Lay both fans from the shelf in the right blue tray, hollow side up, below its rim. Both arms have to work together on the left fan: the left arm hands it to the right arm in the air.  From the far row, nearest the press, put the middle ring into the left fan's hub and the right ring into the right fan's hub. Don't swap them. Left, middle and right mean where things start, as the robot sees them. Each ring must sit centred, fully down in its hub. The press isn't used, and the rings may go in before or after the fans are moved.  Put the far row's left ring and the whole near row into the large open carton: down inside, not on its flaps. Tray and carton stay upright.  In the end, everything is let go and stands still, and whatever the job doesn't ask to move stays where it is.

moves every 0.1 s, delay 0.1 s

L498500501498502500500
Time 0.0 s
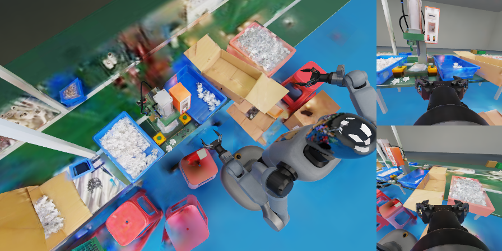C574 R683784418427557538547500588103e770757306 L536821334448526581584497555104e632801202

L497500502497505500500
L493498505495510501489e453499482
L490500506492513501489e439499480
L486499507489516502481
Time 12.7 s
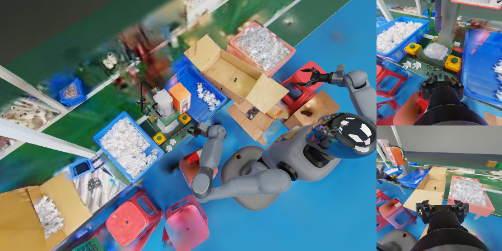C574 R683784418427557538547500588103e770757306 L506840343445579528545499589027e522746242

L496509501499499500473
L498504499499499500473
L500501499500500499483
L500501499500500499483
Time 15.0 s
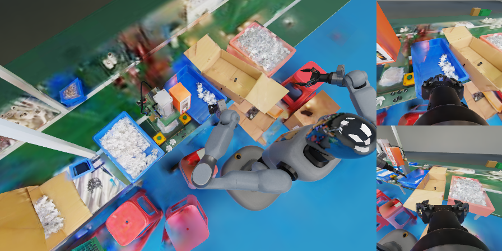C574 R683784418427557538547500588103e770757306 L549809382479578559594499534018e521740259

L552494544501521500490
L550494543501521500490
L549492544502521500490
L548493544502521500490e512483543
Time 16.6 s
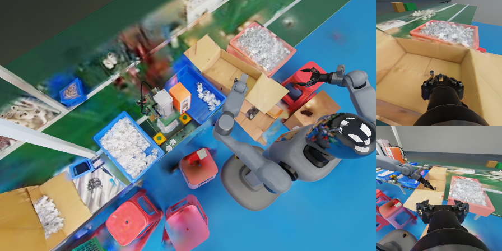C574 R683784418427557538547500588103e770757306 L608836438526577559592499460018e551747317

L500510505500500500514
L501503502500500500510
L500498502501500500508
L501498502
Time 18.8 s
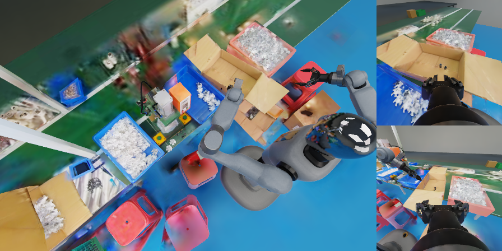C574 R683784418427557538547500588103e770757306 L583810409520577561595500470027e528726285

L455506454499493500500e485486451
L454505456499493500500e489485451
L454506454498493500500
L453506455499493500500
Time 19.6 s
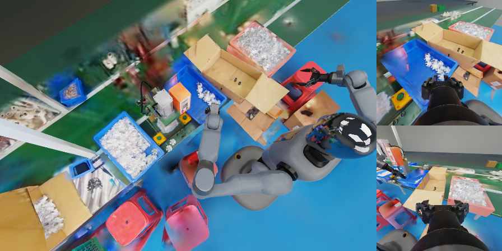C574 R683784418427557538547500588103e770757306 L542813372506578562600499491027e522724241

L452506455499492500500
L453506455499492500500e512501455
L453506454499492500500e514503457
L454506452499492500500
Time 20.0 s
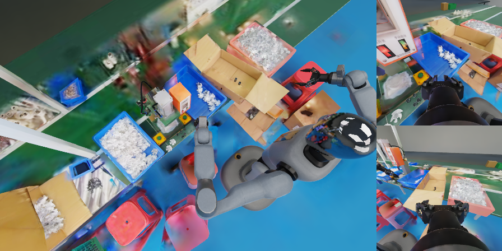C574 R683784418427557538547500588103e770757306 L522816353499578562600499502027e527726221

L455507450499492500500
L459513453499492500500
L462519456499491500500
L474530472499494500500
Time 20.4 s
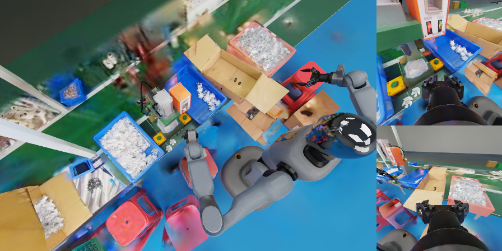C574 R683784418427557538547500588103e770757306 L505820334492579561599500513027e532729208

L484539486
L494535495
L496526498
L499513500
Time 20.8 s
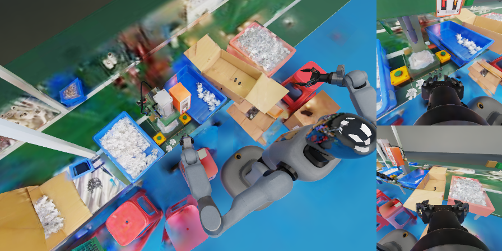C574 R683784418427557538547500588103e770757306 L501832332491579561599500515027e532730208

L499506498
L499503499
L499503499
L500502499
L500502498
L500502499
hold
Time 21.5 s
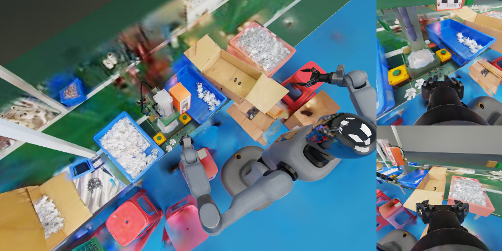C574 R683784418427557538547500588103e770757306 L501834332491579560599500515027e531730210

hold
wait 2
L499506503
L499512507
L499515509
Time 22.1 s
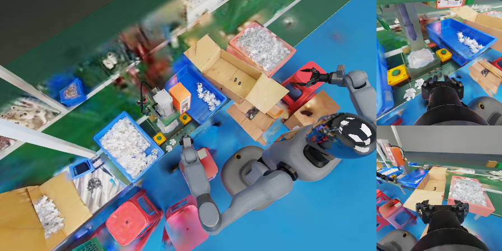C574 R683784418427557538547500588103e770757306 L501836333491579560599500515027e530730212

L498516510
L497514508
L497512506
L498507503500500500473
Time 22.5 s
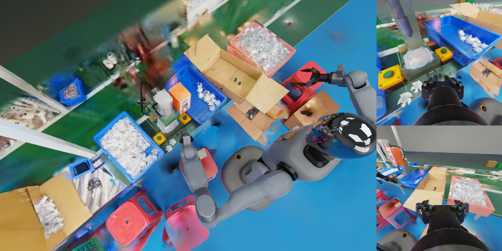C574 R683784418427557538547500588103e770757306 L500842337491579560599500515027e527730218

L500502501500500500473
L499500500500500500483
L500500500500500500483
L500500500500500500483
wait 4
L500487501
L499475502
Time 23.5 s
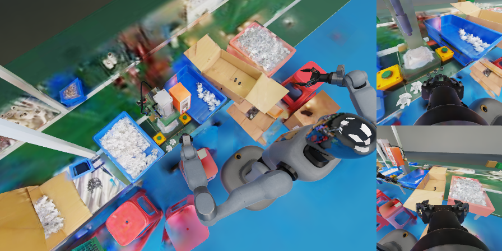C574 R683784418427557538547500588103e770757306 L500842336491580559599500515018e527730219

L500456512
L503445521
L518445534502503501490
L531452540502505501490
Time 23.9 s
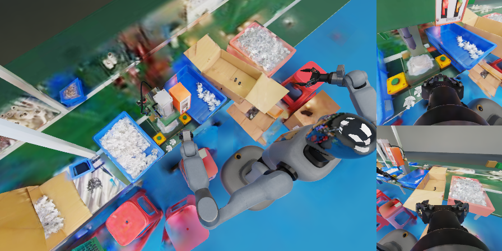C574 R683784418427557538547500588103e770757306 L502824343491580559599500515018e527727218

L543462544501507500490
L544468546501506500490
L548479547501506501490
L549486546501506501490
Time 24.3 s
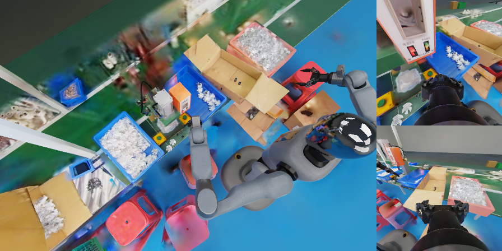C574 R683784418427557538547500588103e770757306 L520811362496579561600500507018e524722230

L551493545500506500490
L550495546500505500490
L550494547501505500490
L548494546501505500490
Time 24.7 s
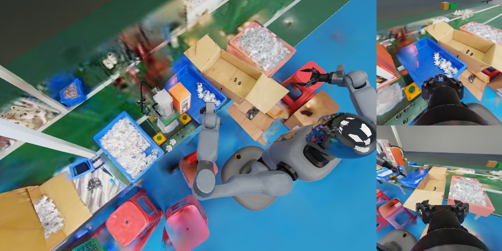C574 R683784418427557538547500588103e770757306 L542809381501579561600500500018e522719251

L547495546501505500490
L547494547501505500490
L547494547501504500490e514491558
L546493548501504500490e518491557
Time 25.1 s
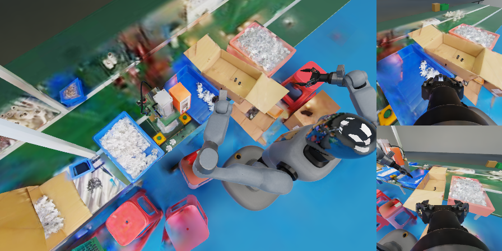C574 R683784418427557538547500588103e770757306 L563808399506579561600498493018e526718274

L544493547500505501490
L543493548501504501490
L542504549501504500490
L539515549501504500490
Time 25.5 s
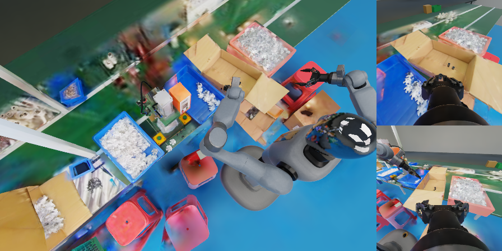C574 R683784418427557538547500588103e770757306 L583807419510579561599499485018e535719297

L523533545
L512546541
L502553533
L500551528
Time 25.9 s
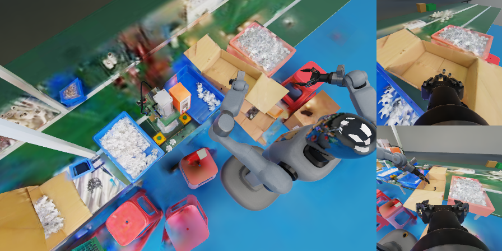C574 R683784418427557538547500588103e770757306 L592825435511579561598499482018e546729313

L497538522
L496529516
L496519513e510523506
L498518510e508523504
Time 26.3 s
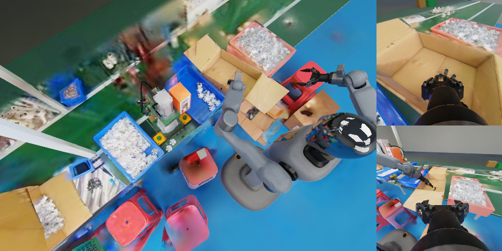C574 R683784418427557538547500588103e770757306 L592838442510579561599500483018e553739319

L500509506500499499514
L500501503500499500510
L500498501500500500507
hold
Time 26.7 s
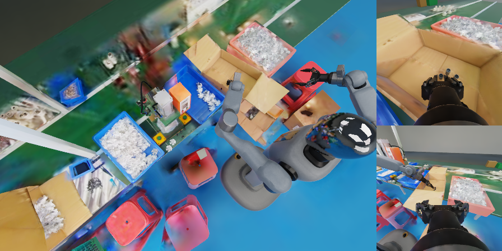C574 R683784418427557538547500588103e770757306 L592841443510579561599500484027e554743320

hold
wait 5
L498490496
L498481491
L497465483
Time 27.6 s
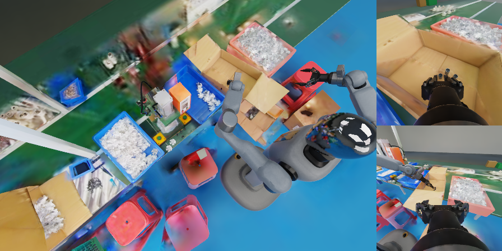C574 R683784418427557538547500588103e770757306 L591837442510579561599500484027e551740317

L499456475
L498448470
L497447465
L486459458500498500500
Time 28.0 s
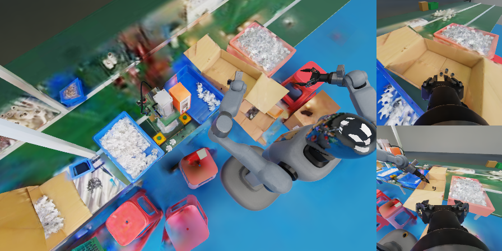C574 R683784418427557538547500588103e770757306 L588817430510579561599500485027e541730306

L475471452500495500500
L468490448499493500500
L464500450499493500500
L462507449498493499500
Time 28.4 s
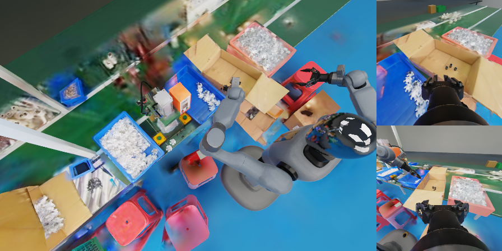C574 R683784418427557538547500588103e770757306 L573810411503579561600500495027e530723288

L459507450499491499500
L460506451499491500500e486494451
L461508450499492500500e490495450
L459506451499492500500
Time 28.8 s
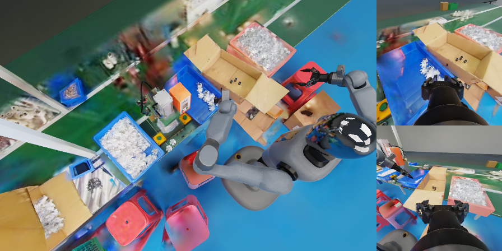C574 R683784418427557538547500588103e770757306 L554812391496580560600499509027e523722266

L458507450499491500500
L459506451499491500500
L459507451499492500500
L459506452499492500500
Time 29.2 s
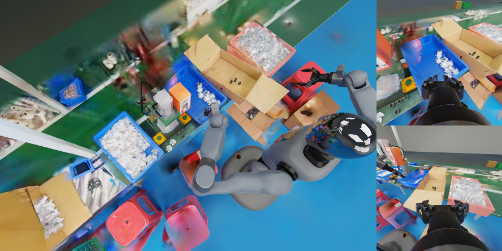C574 R683784418427557538547500588103e770757306 L535814370488580558598499522027e522723244

L459506451499491499500
L460507451499491500500
L460509450499491500500
L463510449499491499500
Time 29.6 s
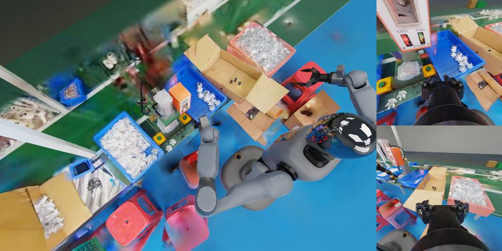C574 R683784418427557538547500588103e770757306 L517817350480581555594500534027e526726223

L463511448499491500500
L467518453499491500500
L470525458499491499500
L478534473499494499500
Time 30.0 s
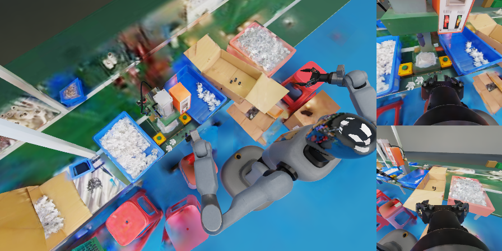C574 R683784418427557538547500588103e770757306 L502823331473581552589500546027e531730209

L484541485
L493534495
L496526497
L499513500
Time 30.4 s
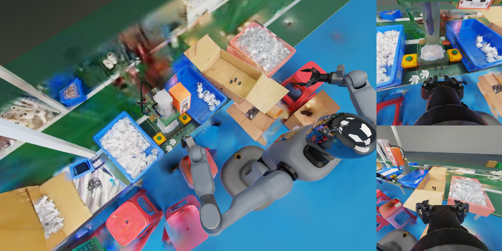C574 R683784418427557538547500588103e770757306 L498835328472582551588499548027e531731210

L501507498
L500502499
L501502499
L501502499
L501502499
L501502499
hold
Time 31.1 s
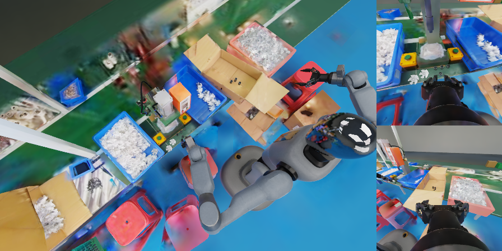C574 R683784418427557538547500588103e770757306 L498837328473582550588499548027e530731211

hold
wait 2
L498506503
L497512507
L496515507
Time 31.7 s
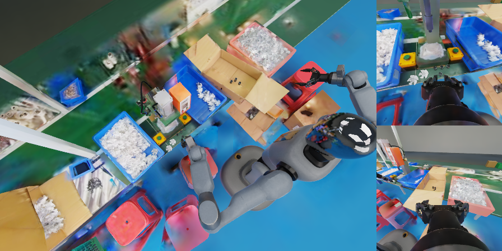C574 R683784418427557538547500588103e770757306 L498839330472582551588500548027e529731214

L495516507
L495514506
L496512504
L497507502500500500473
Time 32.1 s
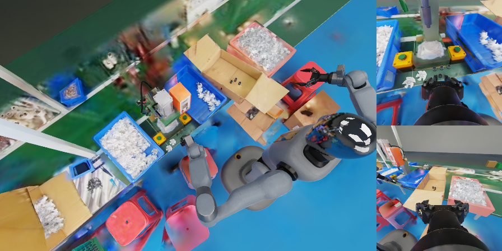C574 R683784418427557538547500588103e770757306 L496845333473582551588500548027e527732219

L499503500500500500473
L499500500500500500483
L499500499500500500483
L499500500500500500483
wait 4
L499488503
L498477507
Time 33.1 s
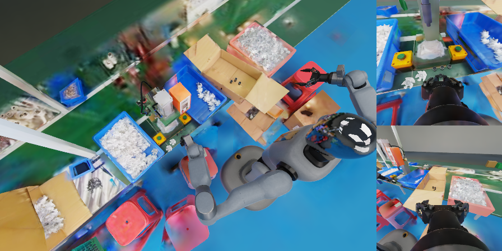C574 R683784418427557538547500588103e770757306 L496845332473582550588500548018e526731220

L506460520501503500490
L515450529501506500490
L526447538502509501490
L534451542502511501490
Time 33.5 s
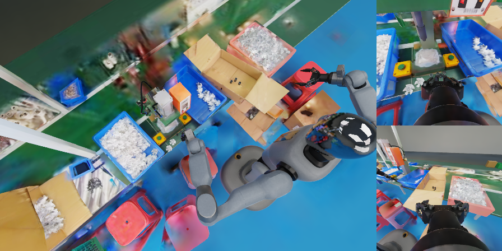C574 R683784418427557538547500588103e770757306 L500830340476583551590500543018e526728220

L542458544501512500490
L544463544501512500490
L549474544501512501490
L550483544501511501490
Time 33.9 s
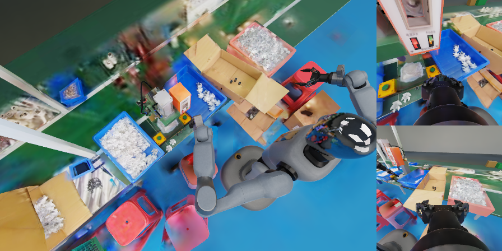C574 R683784418427557538547500588103e770757306 L519814359486582555597500525018e524723233

L554490544500511500490
L554494544500511500490
L553496543500511500490
L552495543501511500490
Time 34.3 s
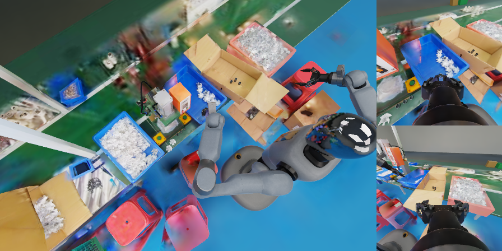C574 R683784418427557538547500588103e770757306 L542811377495582556600500509018e522719253

L551495544501511500490
L552496543500510500490
L552495543500510500490e514489555
L552495543501511500490e519488554
